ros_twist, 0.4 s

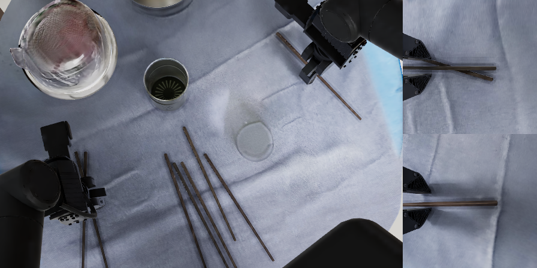R 389 -357 14, 0 1 -100, 18 -98 0, 24. L 389 173 21, 0 0 -100, -26 -97 0, 23. Camera 169 51 1253, 18 -11 -98, -52 -85 0

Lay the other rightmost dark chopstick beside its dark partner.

right_twist: {linear: {x: -0.030, y: 0.045, z: 0.068}, angular: {x: -0.02, y: 0.00, z: -0.04}}
right_gripper: {position: 0.024}
left_twist: {linear: {x: -0.011, y: 0.006, z: 0.090}, angular: {x: -0.11, y: -0.40, z: 0.01}}
left_gripper: {position: 0.024}
